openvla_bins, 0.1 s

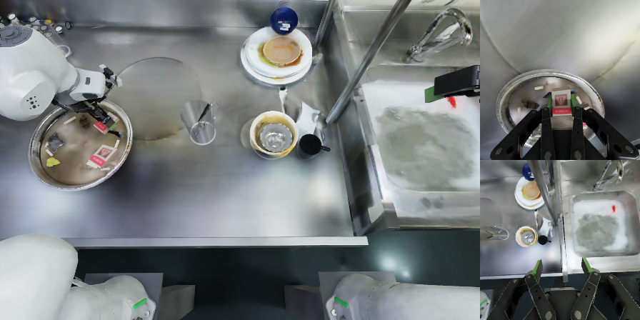R 362 -109 407, -1 -4 100, 100 2 1, 88. L -429 -124 777, 1 32 95, 77 60 -21, 40. Camera 699, 0 -43 -90

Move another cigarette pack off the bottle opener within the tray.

128 128 128 128 128 128 255 128 128 128 128 128 128 0
